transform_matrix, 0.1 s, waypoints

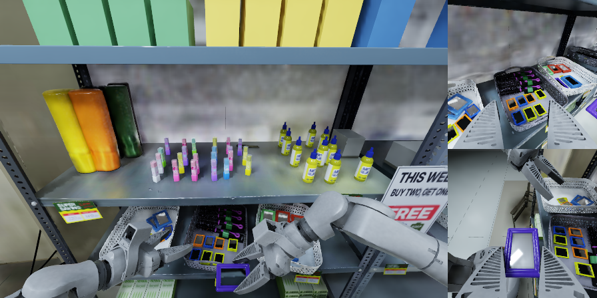R 363 -22 179, -2 67 -75, 100 2 -1, 73. L 460 177 197, 71 -47 -52, -52 -85 5, 99. Base. Camera 53 23 749, 89 0 -45, 0 -100 0
right matrix: -0.009 1.000 -0.018 0.363 0.745 0.019 0.667 -0.022 0.667 -0.007 -0.745 0.179; gripper: 0.073
left matrix: 0.466 -0.523 0.714 0.460 -0.236 -0.851 -0.469 0.177 0.853 0.050 -0.520 0.197; gripper: 0.099
base: 0.000 0.000 0.000

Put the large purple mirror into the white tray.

right matrix: -0.008 1.000 -0.013 0.363 0.734 0.015 0.679 -0.022 0.679 -0.004 -0.734 0.179; gripper: 0.062
left matrix: 0.345 -0.751 0.562 0.455 -0.356 -0.659 -0.662 0.081 0.868 0.028 -0.496 0.224; gripper: 0.101
base: -0.001 0.001 0.001
